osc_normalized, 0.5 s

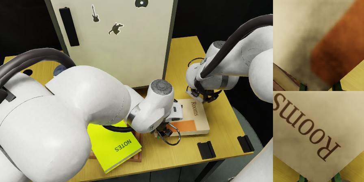R 440 -337 64, -3 2 -100, 77 64 -1, 32. L 302 -91 68, 1 -2 -100, -77 -64 0, 33. Camera -99 61 954, 58 -10 -81, -16 -99 0

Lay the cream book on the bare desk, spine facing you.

[0.076, -0.074, -0.091, -0.001, -0.009, 0.081, 0.30, 0.000, -0.112, -0.089, 0.000, -0.005, 0.078, 0.27]
